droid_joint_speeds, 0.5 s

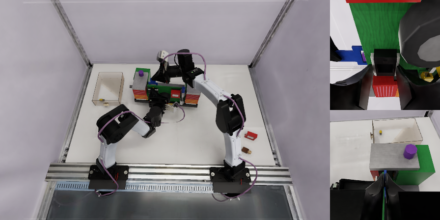R joints 30 121 106 -7 -53 -19, 432 85 236, 9 97 -22, 100 -9 2, 3. L joints -46 114 41 72 -41 89, 404 89 143, 100 -9 0, 0 -1 -100, 39. Camera -173 12 956, 50 1 -87, 2 -100 -1

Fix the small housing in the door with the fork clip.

[0.00, -0.02, -0.01, 0.00, 0.01, 0.02, 1.00, 0.00, 0.00, 0.00, 0.00, 0.00, 0.00, 1.00]
